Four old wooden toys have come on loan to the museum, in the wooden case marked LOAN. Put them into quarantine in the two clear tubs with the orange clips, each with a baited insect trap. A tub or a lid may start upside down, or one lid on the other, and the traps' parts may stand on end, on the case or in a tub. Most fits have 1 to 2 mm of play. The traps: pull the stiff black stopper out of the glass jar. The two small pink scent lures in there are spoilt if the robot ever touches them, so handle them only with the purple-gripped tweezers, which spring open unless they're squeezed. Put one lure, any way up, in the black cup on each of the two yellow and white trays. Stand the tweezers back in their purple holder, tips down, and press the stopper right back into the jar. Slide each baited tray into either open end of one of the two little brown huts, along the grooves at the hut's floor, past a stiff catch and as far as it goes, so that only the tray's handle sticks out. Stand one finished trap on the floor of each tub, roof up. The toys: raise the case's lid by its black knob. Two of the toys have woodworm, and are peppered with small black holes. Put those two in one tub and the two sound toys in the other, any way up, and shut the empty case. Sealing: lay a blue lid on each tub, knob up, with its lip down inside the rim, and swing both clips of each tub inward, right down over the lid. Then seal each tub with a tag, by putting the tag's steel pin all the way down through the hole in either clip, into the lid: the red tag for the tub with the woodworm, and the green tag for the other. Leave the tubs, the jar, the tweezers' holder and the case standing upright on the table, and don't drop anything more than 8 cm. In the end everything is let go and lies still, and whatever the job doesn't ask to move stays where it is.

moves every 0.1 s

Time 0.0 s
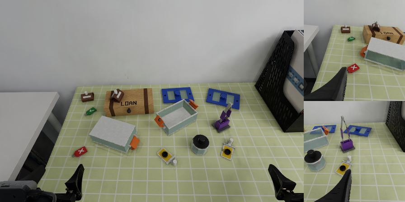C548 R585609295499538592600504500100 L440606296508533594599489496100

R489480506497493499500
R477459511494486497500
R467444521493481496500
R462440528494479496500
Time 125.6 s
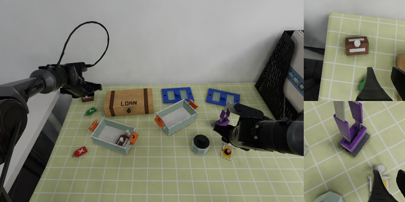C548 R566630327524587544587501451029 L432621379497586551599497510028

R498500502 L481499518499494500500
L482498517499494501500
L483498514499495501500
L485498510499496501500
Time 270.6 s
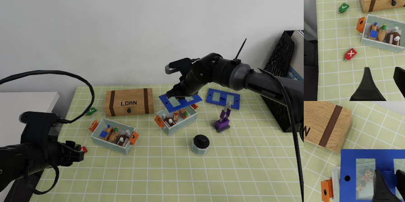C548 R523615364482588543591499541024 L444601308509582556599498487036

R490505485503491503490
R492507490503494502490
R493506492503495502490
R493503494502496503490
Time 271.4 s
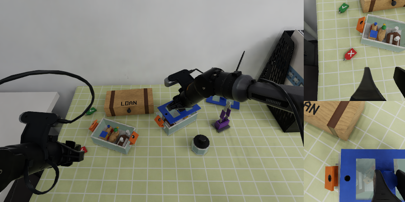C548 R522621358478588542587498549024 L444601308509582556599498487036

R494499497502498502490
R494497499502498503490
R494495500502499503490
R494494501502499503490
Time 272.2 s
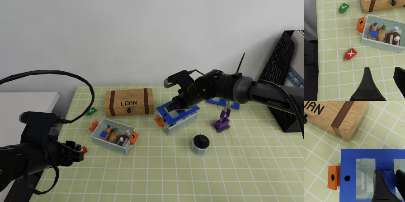C548 R520621358475587543586499551024 L444601308509582556599498487036

R498499500
hold
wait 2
R500503499
R500505499499500500490
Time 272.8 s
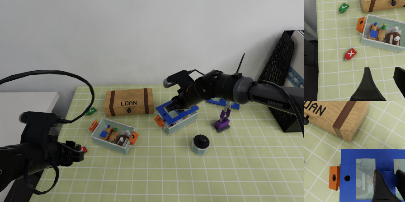C548 R520621357475586544586499551024 L444601308509582556599498487036

R500507499
R501509499
R501509499
R501509500
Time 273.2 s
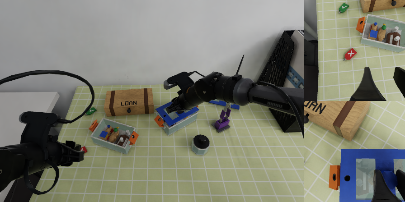C548 R520622357474586544586500551024 L444601308509582556599498487036

R501508501
R501508501
R501508500
R501507500
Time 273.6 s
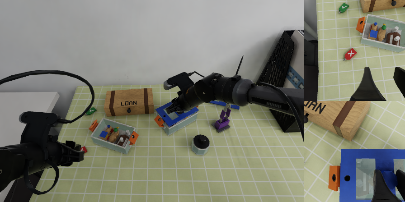C548 R520623357474586544586500551024 L444601308509582556599498487036

R501506500
R501506500
R501506500
R501505500
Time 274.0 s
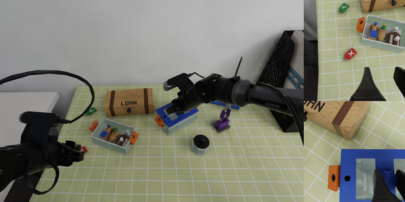C548 R520624357474586543586500551024 L444601308509582556599498487036

R501503500
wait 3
R500501501
R500502501499501500490
R501502501
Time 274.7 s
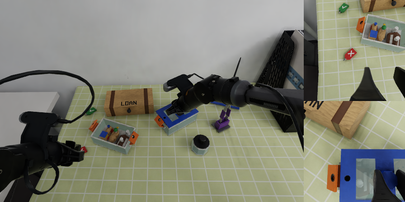C548 R520625357475587543586500551024 L444601308509582556599498487036

R501501501
R500503501
R500505501
R500506501
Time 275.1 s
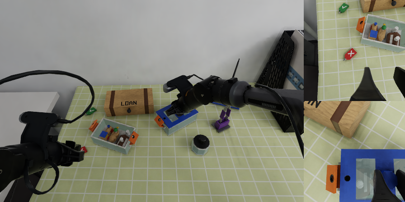C548 R520626357475587543586500551024 L444601308509582556599498487036

R500504501
R500503500
R500502500
R500502500
R500502500
R501502500
R500502500
R500502500
R500502500
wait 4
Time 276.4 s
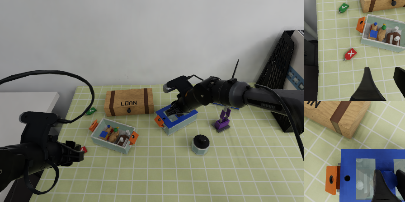C548 R520626357475587543586500551024 L444601308509582556599498487036

R501502500499500499514
R500502500499500499514
R500501500500500499510
R500497500
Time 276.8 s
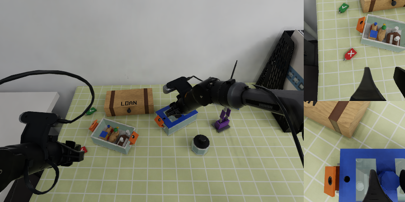C548 R520628357475587542586500551036 L444601308509582556599498487036

R500497499
R501497500
R504481496
R506464492
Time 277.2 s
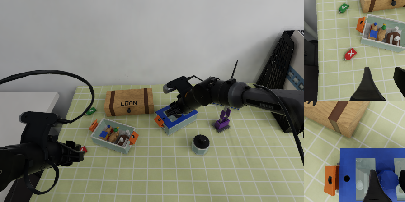C548 R520626357475587542586500550036 L444601308509582556599498487036

R507448490
R507439491
R515439499
R524442505501501501500
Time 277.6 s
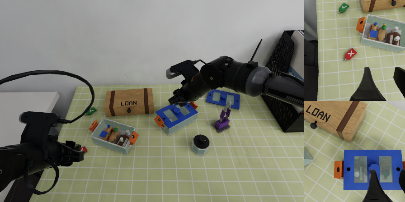C548 R523608356476587543586499550036 L444601308509582556599498487036

R534461511502502501507
R540478515502502502507
R541491516502502502500
R528496510
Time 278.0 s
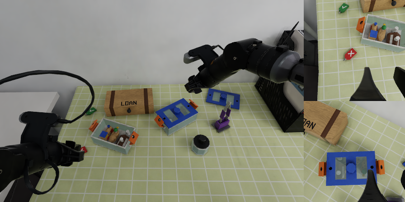C548 R535601361476586546588499548043 L444601308509582556599498487036

R527497510502501501500
R530497513503501502500
R536496517504502502500
R527496513504501502500
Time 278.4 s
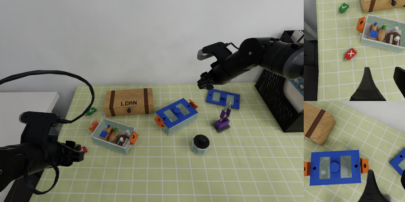C548 R545601365476585548589499546043 L444601308509582556599498487036

R527496513504501502500
R530496514504501502500
R537496518504502502500
R527498513503502502500
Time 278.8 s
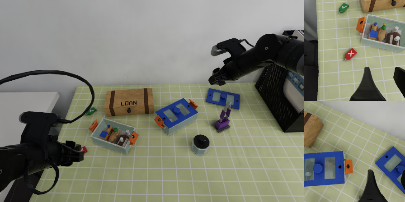C548 R556600370476583551590499544043 L444601308509582556599498487036

R527499515503502502500
R529500518504502502500
R536500522504502502500
R527499517504501502500
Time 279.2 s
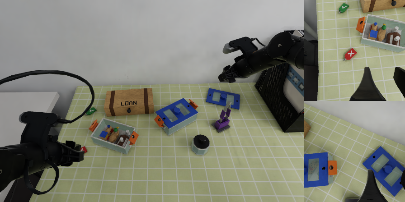C548 R566601374476581553591500542043 L444601308509582556599498487036

R524507516504501502500
R523515516504501502500
R526522518504501502500
R523532513503502501500
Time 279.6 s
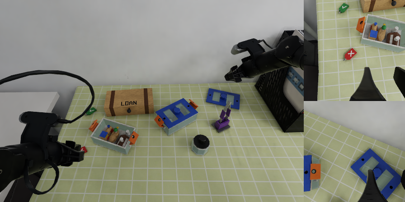C548 R573606379475579556591500541043 L444601308509582556599498487036

R516539507
R510541503
R507529502
R505524502
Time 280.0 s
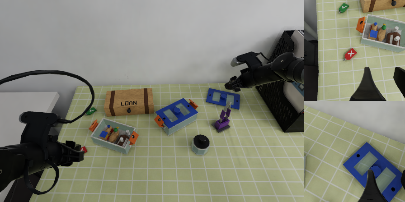C548 R576618380475579556591500540043 L444601308509582556599498487036

R504521502
R503521501
R503520500
R503516500
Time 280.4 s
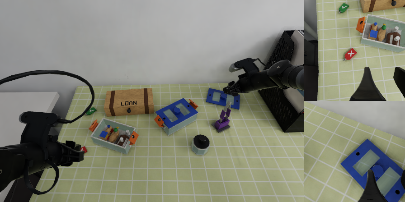C548 R576624381475578557591500541043 L444601308509582556599498487037

R503513500
R503511500
R503511499
R504511499
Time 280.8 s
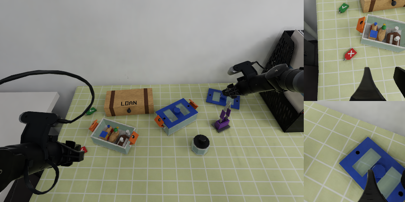C548 R577627381475578557591499541043 L444601308509582556599498487037

R504511499
R503508499
R503505499
R503503499
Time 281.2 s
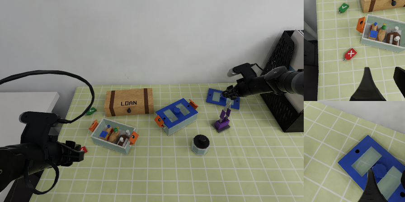C548 R577629381475578557591499541043 L444601308509582556599498487037

R503503499
R503503499
R503503499
R502502499
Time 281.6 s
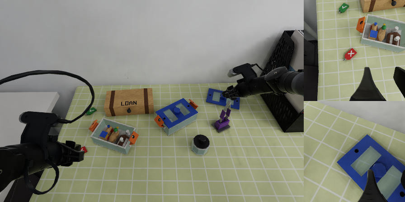C548 R577629381475578557592500540043 L444601308509582556599498487037

R501501499
hold
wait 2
R498506503
R496511505
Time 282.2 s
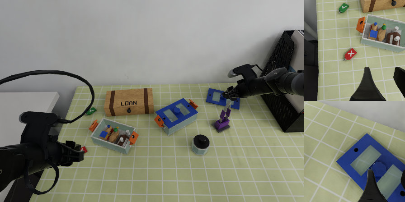C548 R578631381476578557592500539043 L444601308509582556599498487037

R494513507501499500500
R493511507
R494505507
R493502507
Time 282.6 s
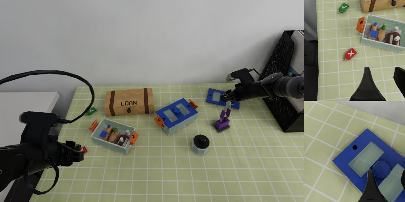C548 R578636382476579557592500539043 L444601308509582556599498487037

R492501507
R492502508
R492503508
R492502507
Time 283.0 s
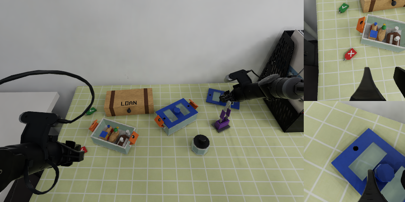C548 R577638383476579557592500539043 L444601308509582556599498487037

R493500506
R494497505
R494495505
R494495505
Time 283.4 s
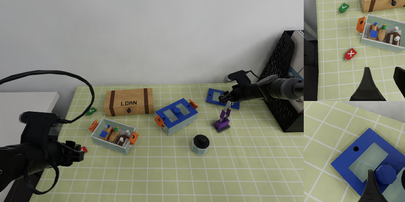C548 R577639383476578557592500539043 L444601308509582556599498487037

R494495504
R495496504
R496497503
R498498502
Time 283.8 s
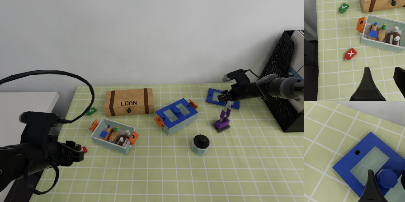C548 R575638384475578558592499540043 L444601308509582556599498487037

hold
hold
hold
R499500499500500500469
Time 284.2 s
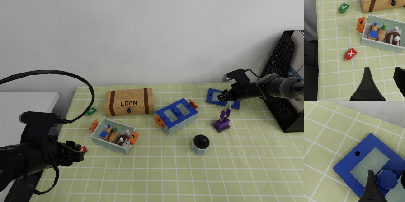C548 R575638384475578558592499540036 L444601308509582556599498487037

R499500499500500500469
R500500500500500500482
R500500500500500500488
R500500500500500500488
R500500500500500500488
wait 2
R500489499 L484500498500493500500
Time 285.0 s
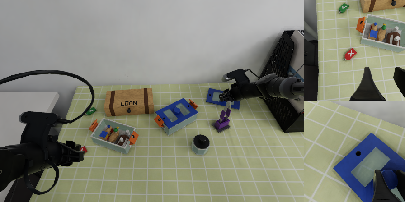C548 R575638384475578558592499540024 L444601308508582556599498488037

R500478499 L469500497500485500500
R500479499 L473500496500487500500
R499466500 L473501495500486500500
R497457500 L469501493499485500500
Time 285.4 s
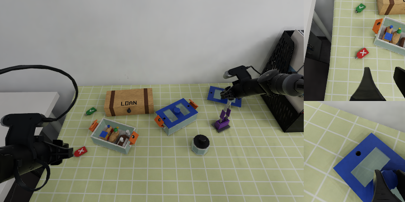C548 R576632384476578558592499539024 L435601308499581558600498503037

R497459500 L471502494499486499500
R493457498 L472502494499486499500
R489457495 L474502493499486499500
R486454493 L473502494499485499500
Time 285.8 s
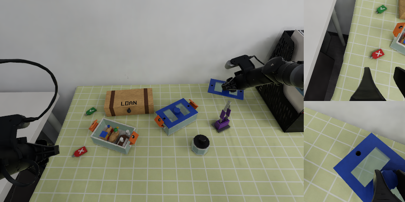C548 R573621383475578557592500540024 L425601307490581558598499520037

R476464489 L471502494499485499500
R468475485 L470501494499484499500
R462485483 L469500495500484499500
R460492481 L479500498500490500500
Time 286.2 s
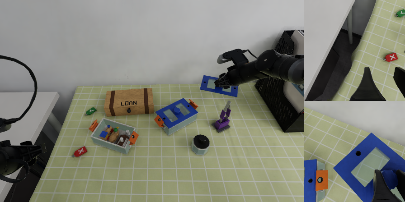C548 R562614379474579556591501541024 L415601304481581555593498536037

R462494482 L488498501500495500500
R463493484 L495498502
R476492490503501500490 L497498502
R476492490503501501490 L497498502
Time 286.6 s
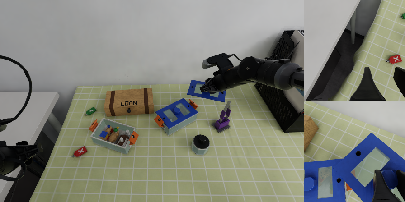C548 R549614373474579555591501541024 L414601304479581554592498539037

R472492489503501500490 L498498502
R466492486503501500490 L498498502
R474492490503501500490
R474492490503501500490
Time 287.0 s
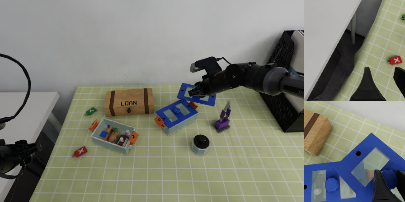C548 R539614369475579555591500541024 L413601305479581554592498539037

R471492489504501501490
R465492487504501501490
R474492490503500501490
R474492490503500501490
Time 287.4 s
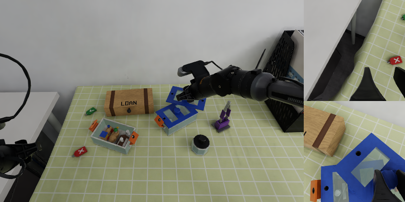C548 R529614364475579556591500541024 L413601305479581554592498539037

R471492489503500500490
R464492487
R473492491
R473494491
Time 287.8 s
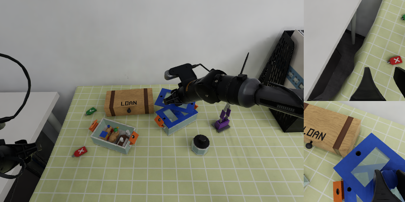C548 R518612360474578557591500541024 L413600305479581554592498539037

R471496489
R465497487
R474497490
R474496491
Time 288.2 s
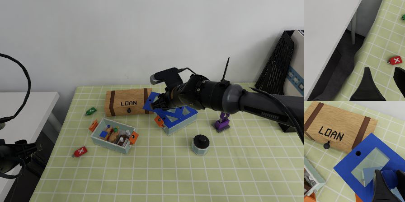C548 R508613356475578557591500541024 L413600305479581554592498539037

R472496490
R466496487501501500490
R474496490
R474496490
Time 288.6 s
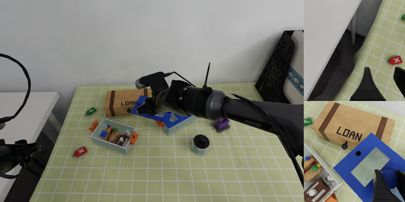C548 R497613351474578557591500541024 L413600305479581554592498539037

R471496489
R466496488
R475496490
R474495490
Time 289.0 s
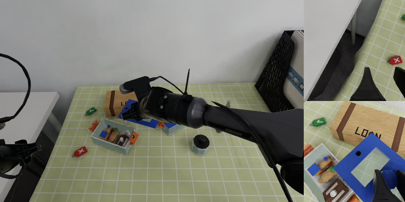C548 R487613347474578557591500541024 L413600305479581554592498539037

R472495490502501500490
R467495489
R475495490
R474495490
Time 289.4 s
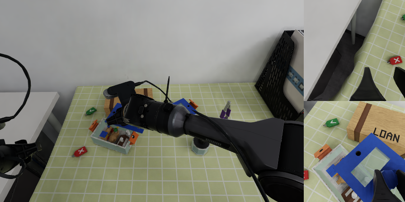C548 R476613343474578557591500541024 L413600305479581554592498539037

R473495490
R471495490
R476496490
R484502494
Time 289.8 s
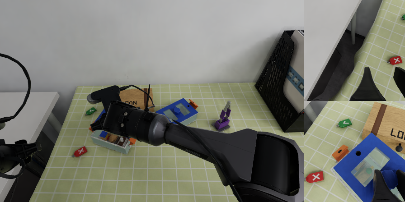C548 R466614339474578558591500541024 L413600305479581554592498539037

R490507498
R493510500
R495509501
R496505501
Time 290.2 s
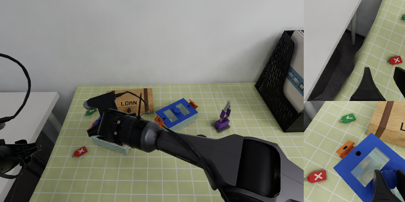C548 R464619337475578557591499541024 L413600305479581554592498539037

R496501501
R496500502
R495500502503500501490
R495500502503500501490
